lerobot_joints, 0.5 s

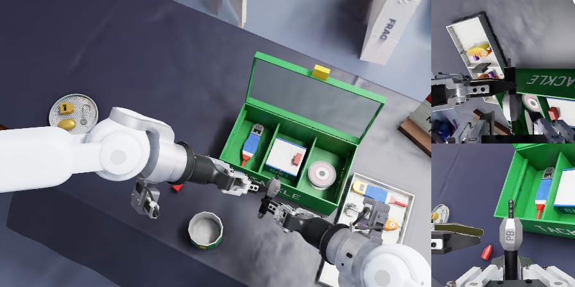R joints 41 33 -96 119 137 -12 4, 428 -15 152, 31 71 -63, 30 -71 -64, 15. L joints -24 -26 68 -119 46 -25 17, 440 14 193, 30 -70 -65, 34 71 -61, 36. Camera 170 -13 1026, 35 15 -92, 38 -92 0
{"right_j1.pos": 40.7, "right_j2.pos": 32.9, "right_j3.pos": -95.9, "right_j4.pos": 118.8, "right_j5.pos": 136.6, "right_j6.pos": -12.0, "right_j7.pos": 4.5, "right_grip.pos": 16, "left_j1.pos": -23.6, "left_j2.pos": -26.4, "left_j3.pos": 67.8, "left_j4.pos": -118.8, "left_j5.pos": 46.3, "left_j6.pos": -24.9, "left_j7.pos": 17.3, "left_grip.pos": 40}

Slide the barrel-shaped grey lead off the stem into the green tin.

{"right_j1.pos": 40.7, "right_j2.pos": 32.9, "right_j3.pos": -95.9, "right_j4.pos": 118.8, "right_j5.pos": 136.6, "right_j6.pos": -12.0, "right_j7.pos": 4.5, "right_grip.pos": 0, "left_j1.pos": -21.7, "left_j2.pos": -30.3, "left_j3.pos": 68.4, "left_j4.pos": -115.4, "left_j5.pos": 45.7, "left_j6.pos": -22.5, "left_j7.pos": 16.6, "left_grip.pos": 41}
